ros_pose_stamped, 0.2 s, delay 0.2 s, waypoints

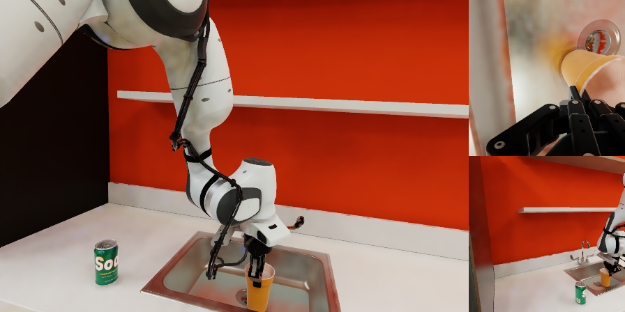R 527 -263 3, 16 -1 -99, 99 0 16, 5. Camera -91 -347 437, 95 26 -15, 27 -96 5
pose: {position: {x: 0.5265, y: -0.2630, z: 0.0026}, orientation: {x: 0.705, y: 0.704, z: 0.054, w: 0.062}}
gripper: {position: 0.0050}

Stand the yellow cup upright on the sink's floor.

pose: {position: {x: 0.5287, y: -0.2635, z: 0.0013}, orientation: {x: 0.703, y: 0.706, z: 0.059, w: 0.058}}
gripper: {position: 0.0009}
